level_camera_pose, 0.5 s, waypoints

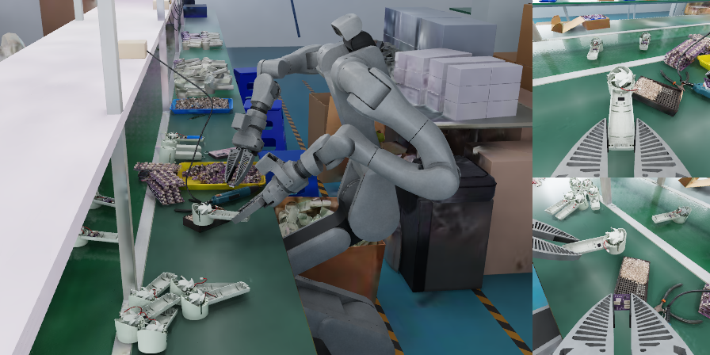R -107 698 1889, -33 80 -50, -85 -2 53, 26. L -79 737 1696, -73 65 19, 24 -1 97, 45. Base. Camera 822, 0 34 94, 100 0 0
R473674722467580450415498553026 L480684674427565519524499597045 B500500500

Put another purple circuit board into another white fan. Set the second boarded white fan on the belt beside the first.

R475678717474583451413501549000 L479684686428565526533500594000
